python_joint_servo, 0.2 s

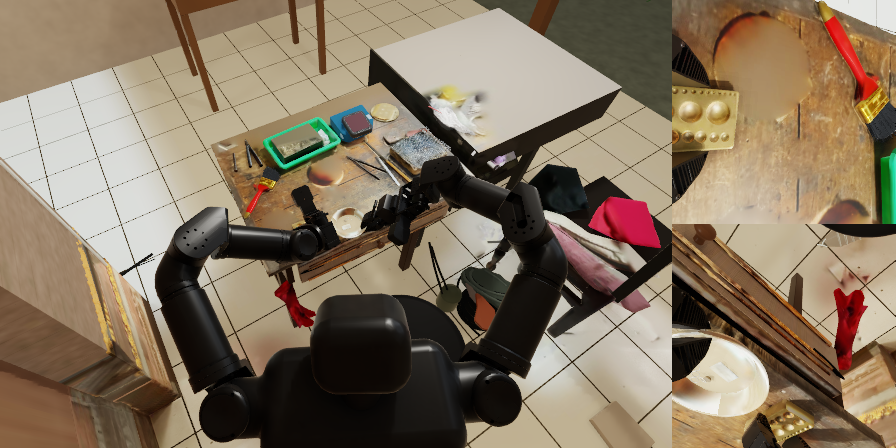R joints 61 -147 -44 -78 -7 -38 23, 534 -76 38, 17 55 -82, 24 78 58, 6. L joints 65 155 54 -113 160 -29 72, 541 113 18, 54 26 -80, 43 -90 0, 53. Camera -137 38 1029, 57 -2 -82, -5 -100 -1
right.servo_j([1.057, -2.561, -0.769, -1.370, -0.123, -0.658, 0.398])
right.gripper.move(0.006)
left.servo_j([1.137, 2.702, 0.949, -1.966, 2.790, -0.498, 1.259])
left.gripper.move(0.053)

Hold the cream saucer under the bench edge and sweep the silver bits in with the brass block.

right.servo_j([1.068, -2.585, -0.771, -1.341, -0.155, -0.634, 0.418])
right.gripper.move(0.000)
left.gripper.move(0.013)
